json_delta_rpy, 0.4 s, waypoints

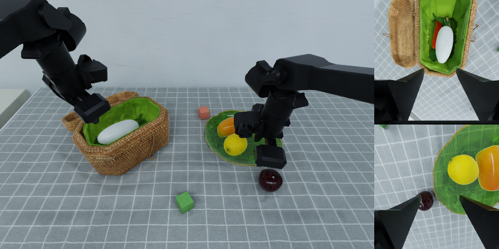R 372 -176 96, 4 4 -100, 98 -18 3, 80. L 423 267 192, 16 -1 -99, -68 -73 -10, 66. Camera 19 21 532, 73 -1 -69, -2 -100 0

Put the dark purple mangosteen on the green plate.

{"right": {"position": {"x": -52.7, "y": -34.3, "z": -7.0}, "rotation": {"roll": 0.1, "pitch": 1.6, "yaw": -31.0}, "grip": 0.92}, "left": {"position": {"x": -0.1, "y": 0.2, "z": 0.1}}}
